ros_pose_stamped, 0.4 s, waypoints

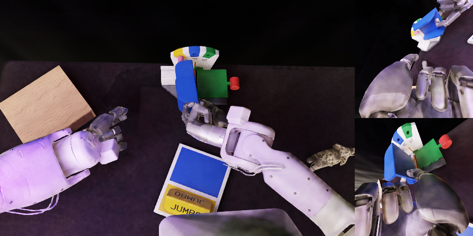R 540 6 117, 96 17 -21, 17 -98 -3, 5, tips -51 -88 191, -45 -97 190, -28 -77 100, -9 -79 93, 10 -87 83. L 496 192 149, 62 -74 -24, -16 19 -97, 21, tips -48 80 195, -46 109 195, -23 75 103, -3 77 97, 16 85 87. Camera 172 64 1050, 33 -1 -95, -2 -100 0
right_pose: {position: {x: 0.5403, y: 0.0063, z: 0.1173}, orientation: {x: -0.776, y: -0.059, z: -0.624, w: 0.065}}
right_gripper: {position: 0.0045}
right_thumb: {thumb_x: -0.0507, thumb_y: -0.0884, thumb_z: 0.1906}
right_index: {index_x: -0.0451, index_y: -0.0970, index_z: 0.1898}
right_middle: {middle_x: -0.0277, middle_y: -0.0766, middle_z: 0.0997}
right_ring: {ring_x: -0.0088, ring_y: -0.0790, ring_z: 0.0931}
right_little: {little_x: 0.0095, little_y: -0.0869, little_z: 0.0828}
left_pose: {position: {x: 0.4963, y: 0.1922, z: 0.1493}, orientation: {x: -0.270, y: 0.741, z: -0.578, w: 0.210}}
left_gripper: {position: 0.0214}
left_thumb: {thumb_x: -0.0478, thumb_y: 0.0804, thumb_z: 0.1951}
left_index: {index_x: -0.0463, index_y: 0.1090, index_z: 0.1947}
left_middle: {middle_x: -0.0226, middle_y: 0.0752, middle_z: 0.1026}
left_ring: {ring_x: -0.0029, ring_y: 0.0771, ring_z: 0.0969}
left_little: {little_x: 0.0156, little_y: 0.0847, little_z: 0.0873}

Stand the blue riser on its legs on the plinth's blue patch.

right_pose: {position: {x: 0.4707, y: 0.0045, z: 0.1336}, orientation: {x: -0.690, y: -0.255, z: -0.678, w: 0.018}}
right_gripper: {position: 0.0000}
right_thumb: {thumb_x: -0.0506, thumb_y: -0.0884, thumb_z: 0.1904}
right_index: {index_x: -0.0451, index_y: -0.0969, index_z: 0.1897}
right_middle: {middle_x: -0.0276, middle_y: -0.0765, middle_z: 0.0997}
left_pose: {position: {x: 0.4963, y: 0.1921, z: 0.1494}, orientation: {x: -0.270, y: 0.740, z: -0.579, w: 0.210}}
left_gripper: {position: 0.0245}
left_thumb: {thumb_x: -0.0474, thumb_y: 0.0810, thumb_z: 0.1948}
left_index: {index_x: -0.0461, index_y: 0.1083, index_z: 0.1944}
